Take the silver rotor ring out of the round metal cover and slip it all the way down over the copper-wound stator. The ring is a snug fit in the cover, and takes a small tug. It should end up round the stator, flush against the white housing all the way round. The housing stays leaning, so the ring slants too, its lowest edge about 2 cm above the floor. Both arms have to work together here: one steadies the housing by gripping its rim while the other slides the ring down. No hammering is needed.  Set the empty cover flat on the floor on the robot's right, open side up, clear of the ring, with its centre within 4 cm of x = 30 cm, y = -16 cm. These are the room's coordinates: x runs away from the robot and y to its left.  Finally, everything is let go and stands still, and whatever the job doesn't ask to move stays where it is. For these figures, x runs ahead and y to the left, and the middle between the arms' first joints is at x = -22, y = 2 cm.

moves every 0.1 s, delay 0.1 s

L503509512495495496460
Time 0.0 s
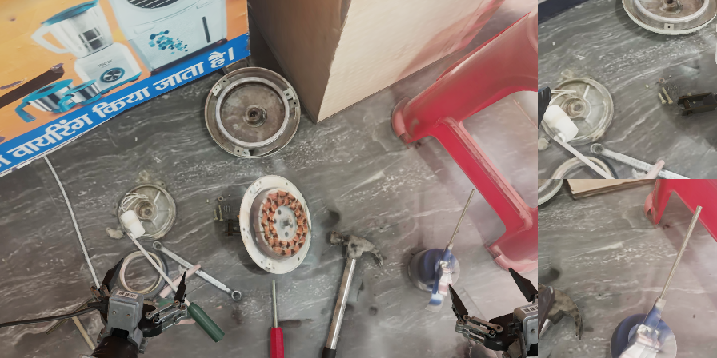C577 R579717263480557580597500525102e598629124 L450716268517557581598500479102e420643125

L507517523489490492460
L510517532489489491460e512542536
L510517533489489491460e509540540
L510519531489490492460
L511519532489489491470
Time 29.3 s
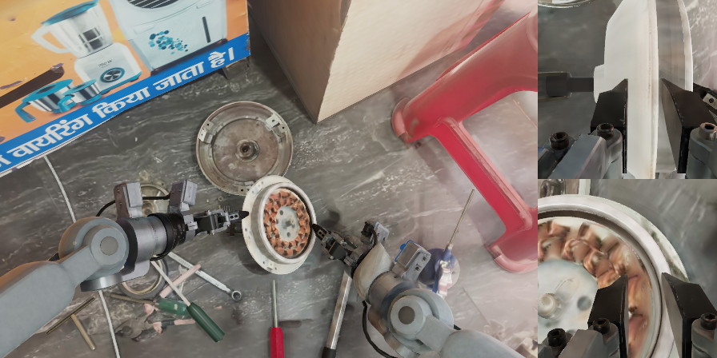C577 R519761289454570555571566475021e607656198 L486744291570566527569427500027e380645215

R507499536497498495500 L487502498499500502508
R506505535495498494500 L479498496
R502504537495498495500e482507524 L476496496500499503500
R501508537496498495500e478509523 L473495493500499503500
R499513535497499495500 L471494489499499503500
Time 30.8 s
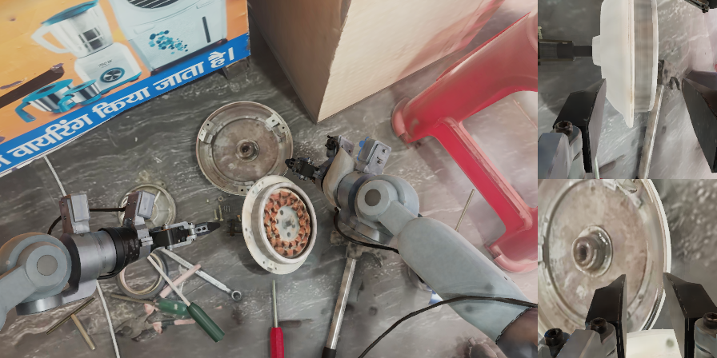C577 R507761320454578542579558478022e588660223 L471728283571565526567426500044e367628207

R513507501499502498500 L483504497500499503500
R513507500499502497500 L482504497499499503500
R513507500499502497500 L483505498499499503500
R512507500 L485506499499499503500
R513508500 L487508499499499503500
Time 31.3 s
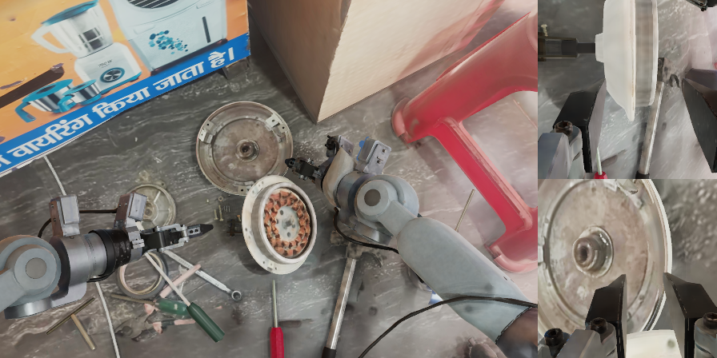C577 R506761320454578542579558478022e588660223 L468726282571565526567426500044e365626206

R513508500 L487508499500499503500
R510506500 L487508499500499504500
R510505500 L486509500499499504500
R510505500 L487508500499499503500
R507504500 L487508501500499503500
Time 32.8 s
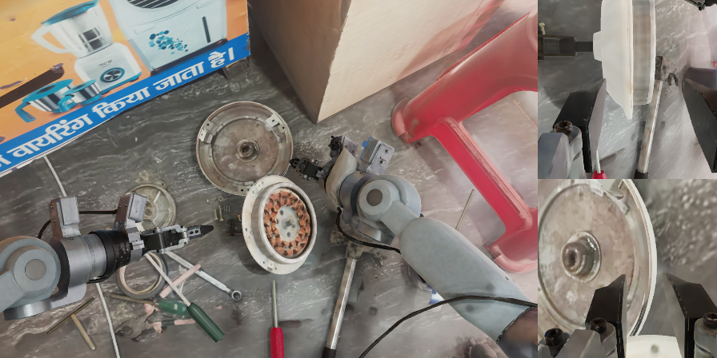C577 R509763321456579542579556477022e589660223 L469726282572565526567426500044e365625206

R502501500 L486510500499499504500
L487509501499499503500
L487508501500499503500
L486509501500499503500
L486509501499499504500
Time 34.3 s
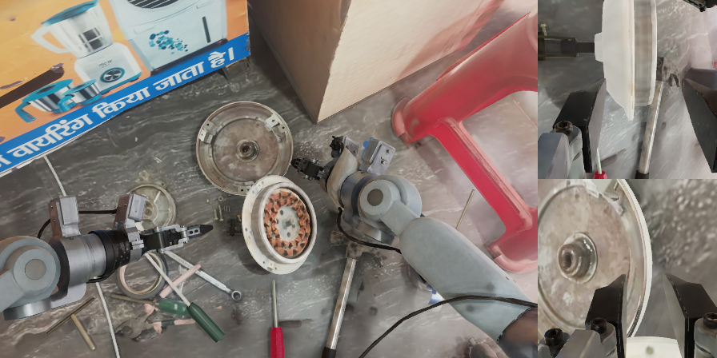C577 R510763321457580542579556476022e589660223 L468726282571565526567426500044e365625206

L487508500500499503500
L486509501500499503500
L486509500499499504500
L486510500499499504500
L487509501499499503500
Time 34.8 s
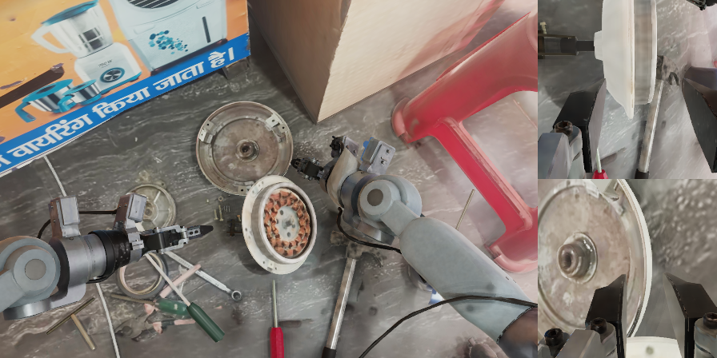C577 R510763321457580542579556476022e589660223 L468726282571565526567426500044e365625206

L487508501500499503500
L486509501500499504500
L487509501500499504500
L487509500499499503500
L487509500499499503500
L487509500499499503500
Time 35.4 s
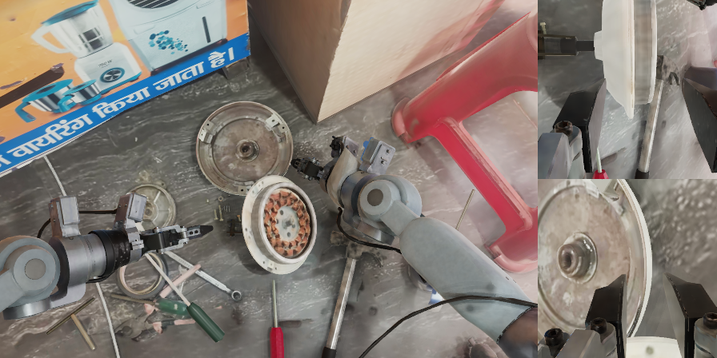C577 R510763321457580542579556476022e589660223 L468726282572565526567426500044e365625206

L486509501500498504500
L486509501500498504500
L487509500499499503500
L487509500499499503500
L486509501499499504500
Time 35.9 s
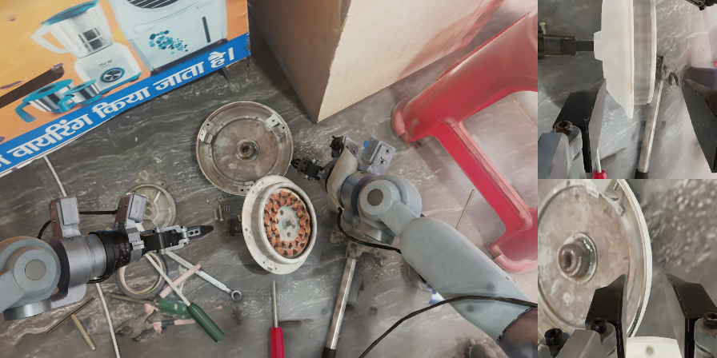C577 R510763321457580542579556476022e589660223 L468726282571565526567426500044e365625206

L487509501499499504500
L487508501500499503500
L487508500500499503500
L487509500499499503500
L487510500499499504500
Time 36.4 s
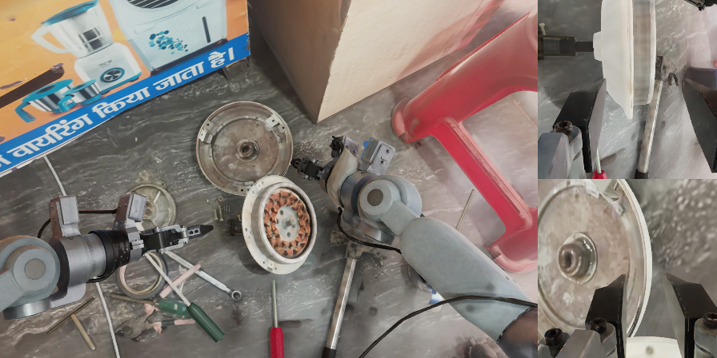C577 R510763321457580542579556476022e589660223 L468726282572565526567426500044e365625206

L486509501499498504500
L487509501500498503500
L488508501500499503500
L487509500499499503500
L486509500499499504500
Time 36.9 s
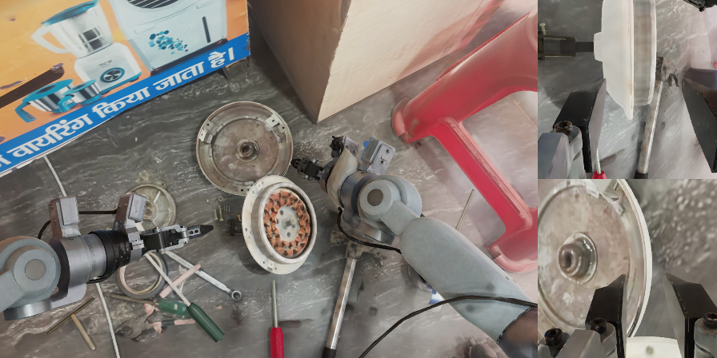C577 R510763321457580542579556476022e589660223 L468726282571565526567426500044e365625206

L486509501500499504500
L487509501500499503500
L487508500500499503500
L486509500499499504500
L486510500499499504500
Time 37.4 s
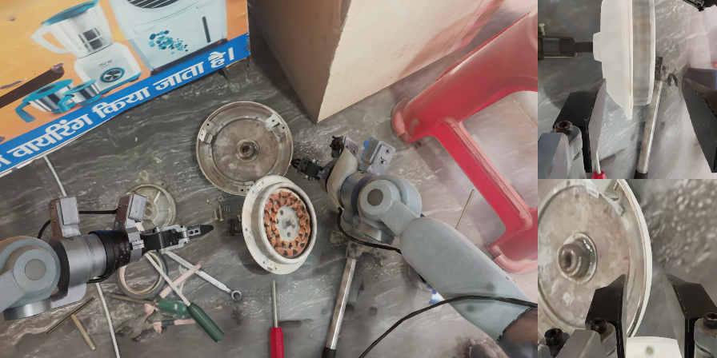C577 R510763321457580542579556476022e589660223 L468726282571565526567426500044e365625206

L487509500499499503500
L487508501500499503500
L487509501500499503500
L486509501499499504500
L486510501499499504500
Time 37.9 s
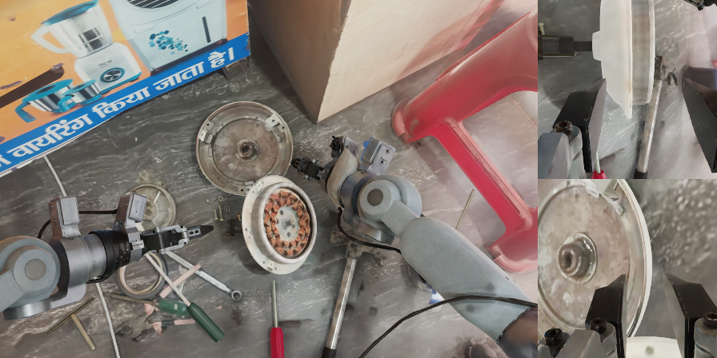C577 R510763321457580542579556476022e589660223 L468726282572565526567426500044e365625206

L487509501500499503500
L487509501500499503500
L486510500499498504500
L486510500499498504500
L487509500499499503500
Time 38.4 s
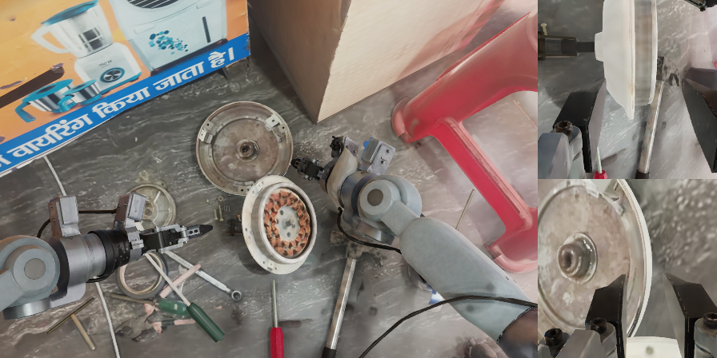C577 R510763321457580542579556476022e589660223 L468726282571565526567426500044e365625206

L487509500500499503500
L486509500500499504500
L487509500499499504500
L487509500499499503500
L487508501499499503500
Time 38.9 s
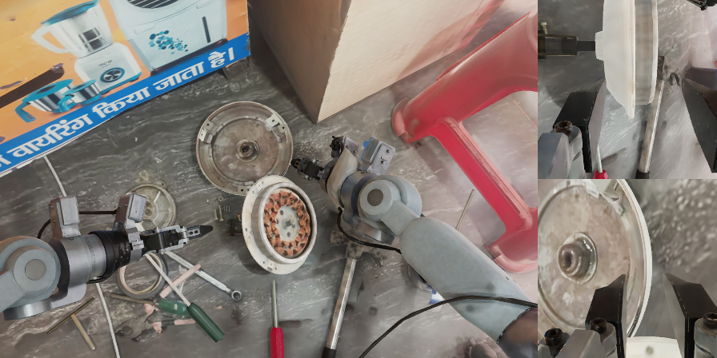C577 R510763321457580542579556476022e589660223 L468726282571565526567426500044e365625206

L486509501500499504500
L486509501500499504500
L487509500499499503500
L487509500499499503500
L486509501500499504500
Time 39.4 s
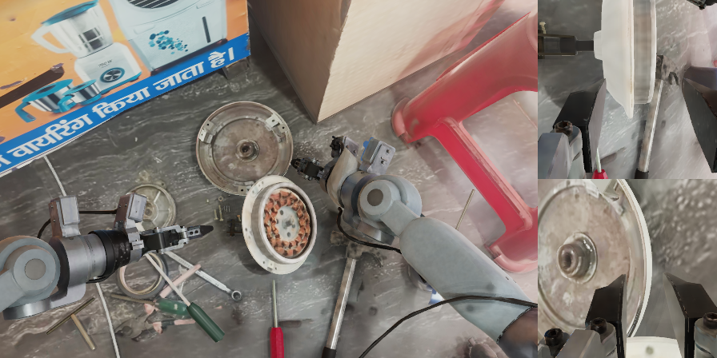C577 R510763320457580542579556476022e589660223 L468726282572565526567426500044e365625206

L486509501500499504500
L487509501499498503500
L487509500499498503500
L486509500500499504500
L487509500500499504500
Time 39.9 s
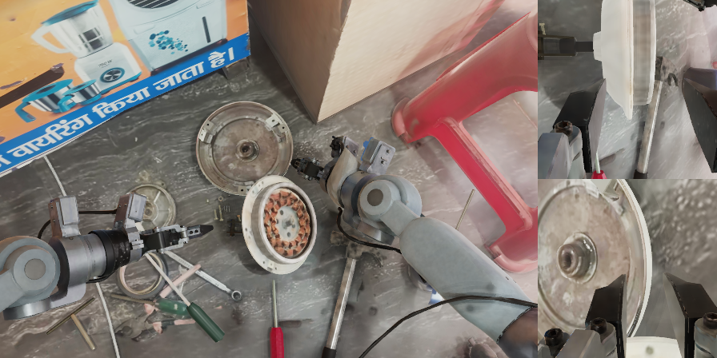C577 R510763320457580542579556476022e589660223 L468726282572565526567426500044e365625206

L487509500499499504500
L487509500499499503500
L487509500499499503500
L486509501500499503500
L486510501500499504500
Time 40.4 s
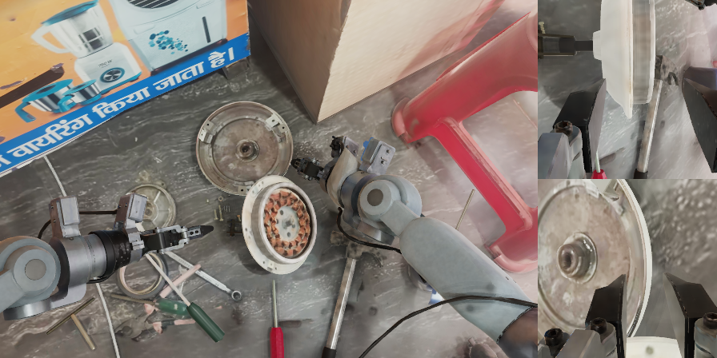C577 R510763320457580542579556476022e589660223 L469726282572565526567426500044e365625206

L486510501499499504500
L486509500499499504500
L487509501499499503500
L487509501500499503500
L486509501500498503500
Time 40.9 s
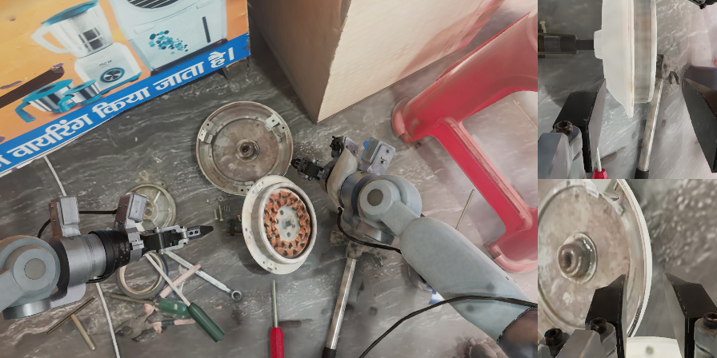C577 R510763320457580542579556476022e589660223 L468726282572565526567426500044e365625206

L486509501499498504500
L487509500499499504500
L487508500500499503500
L487508500500499503500
L486509500499499504500
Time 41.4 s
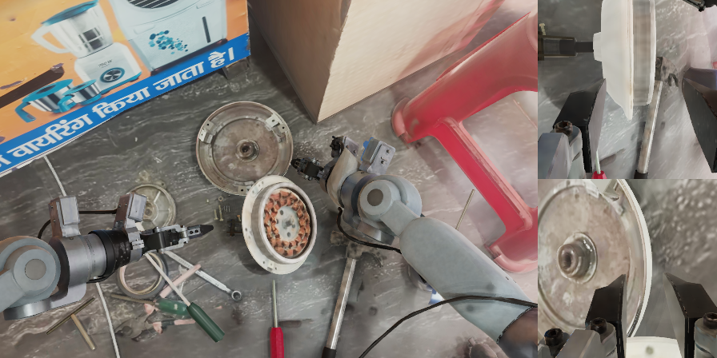C577 R510763320457580542579556476022e589660223 L468726282572565526567426500044e365625206

L486510500499499504500
L487509501500499503500
L487508501500499503500
L486509500499499504500
L486510500499499504500
